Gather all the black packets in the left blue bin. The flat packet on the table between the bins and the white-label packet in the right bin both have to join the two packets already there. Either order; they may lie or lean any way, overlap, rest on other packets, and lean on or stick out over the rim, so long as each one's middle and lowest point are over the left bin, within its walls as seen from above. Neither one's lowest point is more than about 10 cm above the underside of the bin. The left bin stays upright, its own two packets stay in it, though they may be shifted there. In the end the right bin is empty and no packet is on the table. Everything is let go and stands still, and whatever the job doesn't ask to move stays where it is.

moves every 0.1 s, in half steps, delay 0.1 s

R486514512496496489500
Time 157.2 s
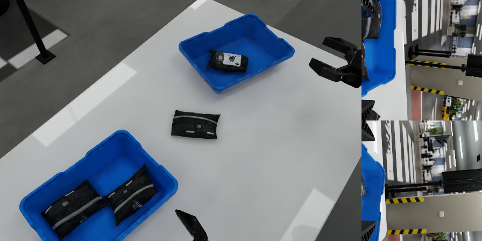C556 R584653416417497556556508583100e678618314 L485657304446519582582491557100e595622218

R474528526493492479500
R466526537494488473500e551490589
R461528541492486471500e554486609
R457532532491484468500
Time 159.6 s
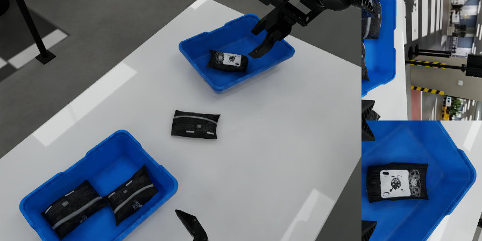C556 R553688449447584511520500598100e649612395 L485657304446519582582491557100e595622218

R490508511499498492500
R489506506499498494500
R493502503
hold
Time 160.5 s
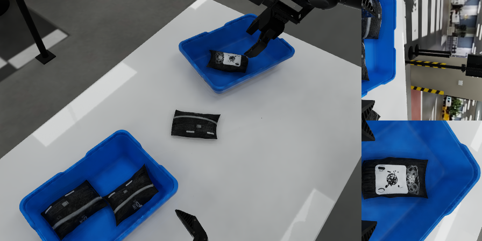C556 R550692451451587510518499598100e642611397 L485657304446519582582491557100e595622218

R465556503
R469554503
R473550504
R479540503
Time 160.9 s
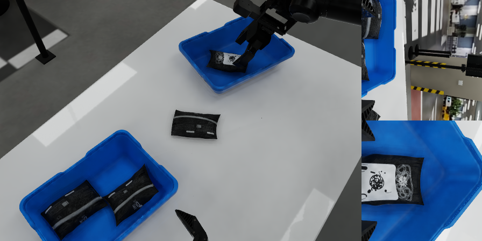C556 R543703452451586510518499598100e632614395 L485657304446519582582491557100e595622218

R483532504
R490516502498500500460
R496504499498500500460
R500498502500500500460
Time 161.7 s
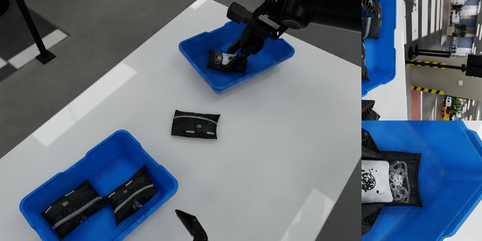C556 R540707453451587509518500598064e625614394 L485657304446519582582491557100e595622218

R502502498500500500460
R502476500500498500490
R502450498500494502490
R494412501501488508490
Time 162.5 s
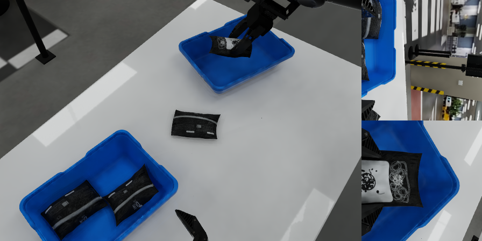C556 R540686449445583500505503600064e636609399 L485657304446519582582491557100e595622218

R494480497501496504490
R496496497
R496494499
R496492501
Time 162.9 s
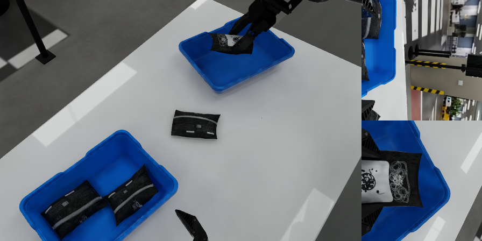C556 R539683448443582498500503600064e639608400 L485657304446519582582491557100e595622218

R496494501
R498496502
hold
hold
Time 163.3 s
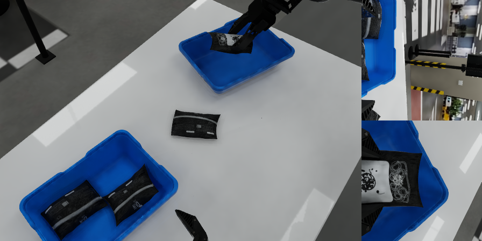C556 R539682448443582498500503600064e639608400 L485657304446519582582491557100e595622218

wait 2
R487500478500496500490
R474498456500492502490
R465500438499490504490
R466504434497492504490
R466504432497492504490
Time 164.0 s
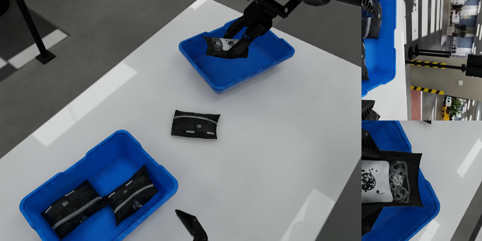C556 R534681440441581496496502600064e639609399 L485657304446519582582491557100e595622218

R464502432497490504490
R464502432497490504490
R466502434499492504490
R466502434499492504490
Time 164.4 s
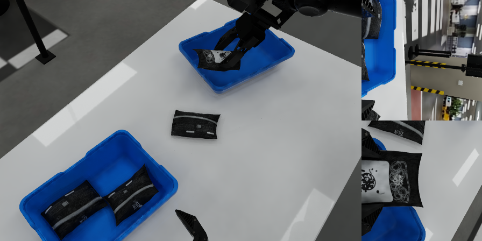C556 R527681427439579491490503599064e637613396 L485657304446519582582491557100e595622218

R466504432497490504490
R466502432499490504490
R466502434500490502490
R464502432498490502490
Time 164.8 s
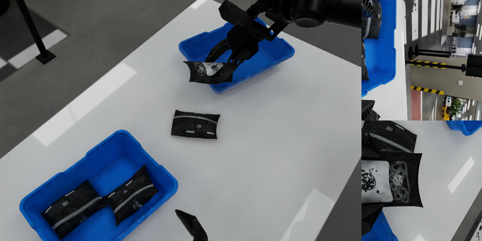C556 R520681414437577487483503599064e635616393 L485657304446519582582491557100e595622218

R463500436499490504490
R463498438499492506490
R463498436499492504490
R464500432499490504490
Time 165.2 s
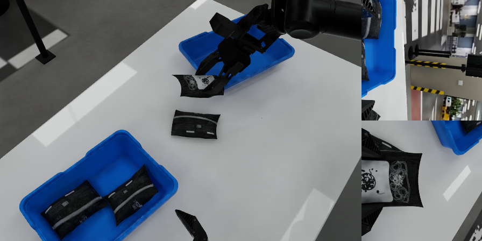C556 R513681402436575482477503597064e631618390 L485657304446519582582491557100e595622218

R462500433499490504490
R461498435499490504490
R461498435499490504490
R463498438499492504490
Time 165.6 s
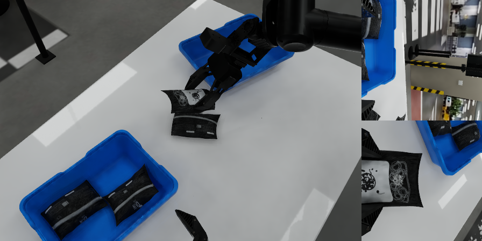C556 R505681388436573478471503596064e626621387 L485657304446519582582491557100e595622218

R463500436499492504490
R463500436499490504490
R463500436499490504490
R465498438499492504490
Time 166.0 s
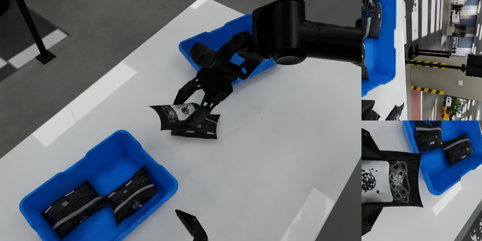C556 R498681376435571473465503594064e621623383 L485657304446519582582491557100e595622218

R463500438499492504490
R463500438499490504490
R463500438499490504490
R465500438499490504490
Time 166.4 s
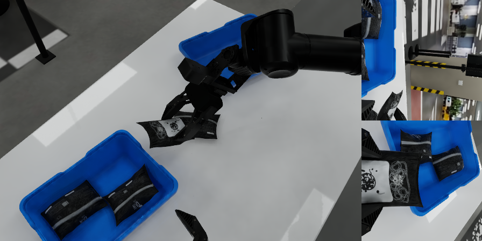C556 R491681363435569469459503591064e615624378 L485657304446519582582491557100e595622218

R463500436499492504490
R463500436499492504490
R463498436499490504490
R465502438499490504490
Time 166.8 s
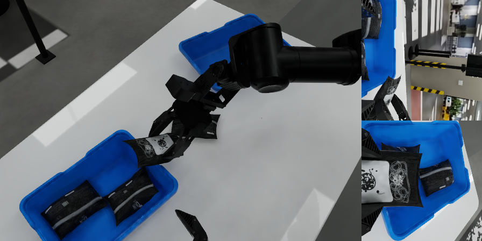C556 R484681350434566464454502589064e608624374 L485657304446519582582491557100e595622218

R465504438499490504490e463488488
R465510438499492504490e461486488
R462514444501492504490
R467532450500492502490
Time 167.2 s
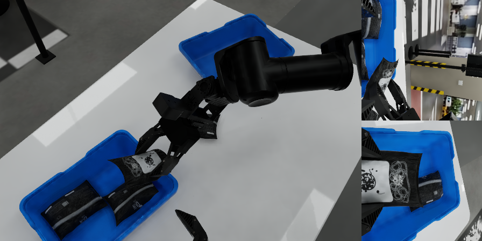C556 R477681338434564460448501586064e601623370 L485657304446519582582491557100e595622218

R471548463502494502490
R483552481
R490546488e473484492
R494524497500498498527e481486503
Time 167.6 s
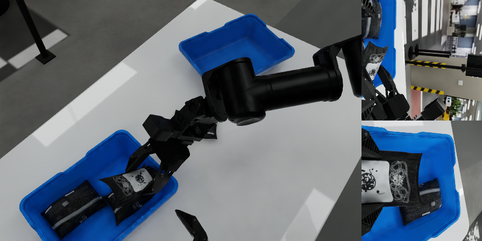C556 R471690331435562457446500584064e595622365 L485657304446519582582491557100e595622218

R499510504502498498527
R498500500502500500524
R498500498500500500512
hold
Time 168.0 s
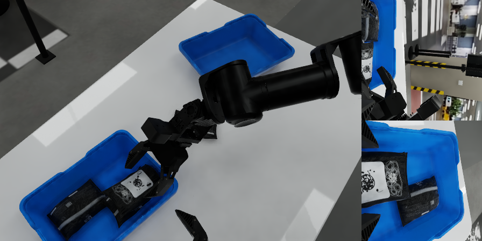C556 R471691331435563458445500584088e594620365 L485657304446519582582491557100e595622218

hold
hold
hold
R509478505
R518454513
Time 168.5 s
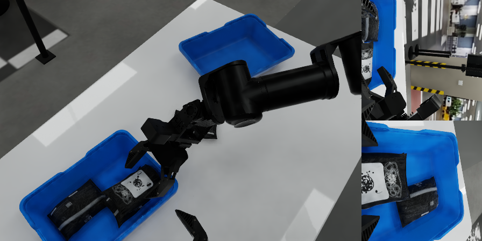C556 R471691331435563457445500584090e594620366 L485657304446519582582491557100e595622218

R524430518500500502509
R528422518500498502510
R515448510500498502508e517490537
R504480503e503490521
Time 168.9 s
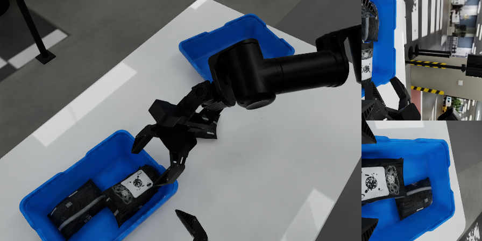C556 R476679334436563457445501583097e599621372 L485657304446519582582491557100e595622218

hold
hold
hold
hold
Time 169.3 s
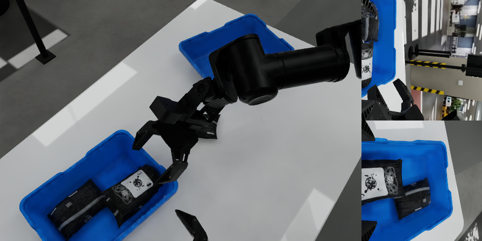C556 R476678334436563457445501583100e601620375 L485657304446519582582491557100e595622218

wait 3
R516506517500506500500
R531510533500512500500
R546520543500516498500
R548518542500518498500
R550516542498518498500
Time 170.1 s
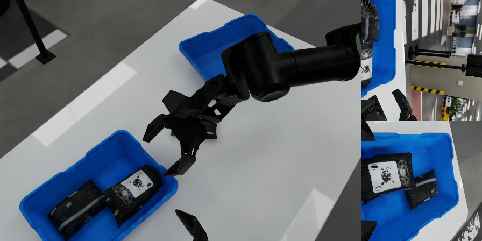C556 R482680342432563463452499588100e608622377 L485657304446519582582491557100e595622218

R550516542498516498500
R550518546500518500500
R550518544500518500500
R550520542498516498500
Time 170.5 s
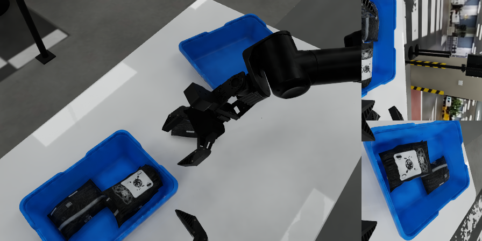C556 R492682351428563472464499593100e620625378 L485657304446519582582491557100e595622218

R548518544498516498500
R550518546498518498500
R552518546498518498500
R552518546500518498500
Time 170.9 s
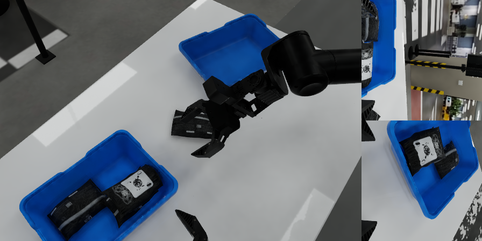C556 R501686360425564481475500597100e631627378 L485657304446519582582491557100e595622218

R550518546500518500500
R548518544498516500500
R552520546498516498500
R550518546500518498500
